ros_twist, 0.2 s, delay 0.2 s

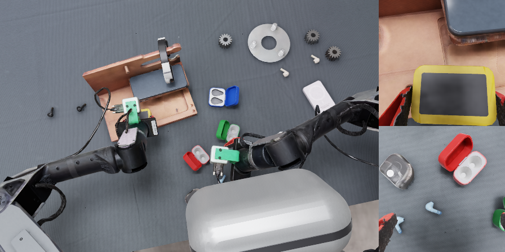R 265 -36 102, 10 44 -89, 95 -32 -6, 98. L 449 170 67, 59 -8 -81, -7 -100 5, 70. Camera 165 84 1024, 24 -5 -97, -21 -98 0

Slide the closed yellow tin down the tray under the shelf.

right_twist: {linear: {x: 0.000, y: 0.000, z: 0.000}, angular: {x: 0.00, y: 0.00, z: 0.00}}
right_gripper: {position: 0.099}
left_twist: {linear: {x: 0.005, y: 0.001, z: 0.008}, angular: {x: 0.00, y: 0.00, z: 0.00}}
left_gripper: {position: 0.029}
